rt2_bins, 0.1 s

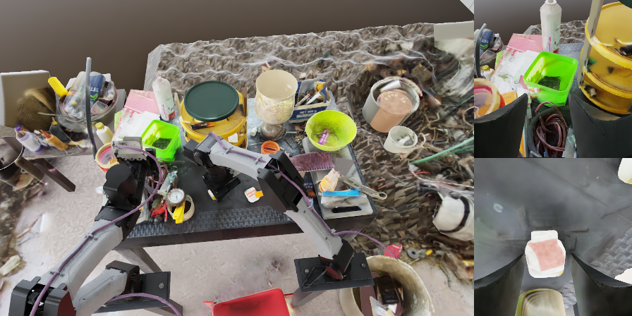R 292 44 17, 2 -15 -99, -87 -48 6, 56. L 352 243 221, 100 -6 -5, -6 -100 -4, 51. Camera -162 -7 924, 55 -3 -84, -9 -100 -2

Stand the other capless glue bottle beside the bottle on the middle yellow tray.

0 128 128 128 128 128 128 99 128 128 128 128 128 128 103
